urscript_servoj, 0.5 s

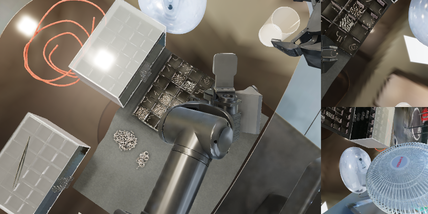R joints 81 -23 -23 -136 -26 4 5, 196 -349 234, 82 10 -56, 14 -99 4, 105. L joints -28 4 -86 -85 67 51 41, 215 -175 56, 22 -37 -90, -84 -54 2, 11. Camera 234 52 976, 9 -13 -99, -84 -55 0
servoj([1.4125, -0.4003, -0.3974, -2.3801, -0.4619, 0.0726, 0.0787]) # right
rq_move(0) # right
servoj([-0.4812, 0.0759, -1.4941, -1.4919, 1.1607, 0.8923, 0.7103]) # left
rq_move(228) # left

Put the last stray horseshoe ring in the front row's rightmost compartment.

servoj([-0.5123, 0.0353, -1.5234, -1.4158, 1.1034, 0.8453, 0.6257]) # left
rq_move(255) # left
